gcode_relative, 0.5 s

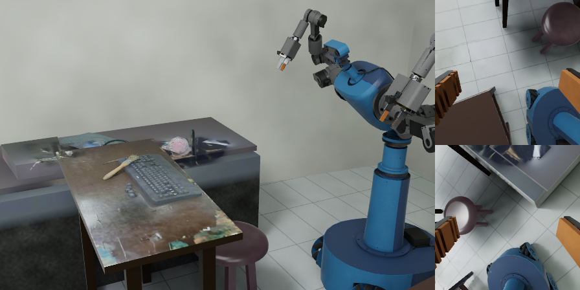R 401 -485 309, 46 1 -89, -54 -79 -29, 68. L 352 492 316, 46 -3 -89, 2 -100 5, 68. Base. Camera 1187 1863 784, -18 -92 -34, -98 19 0

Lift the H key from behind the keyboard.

M100 (base) 25.6 0.6 -2.5
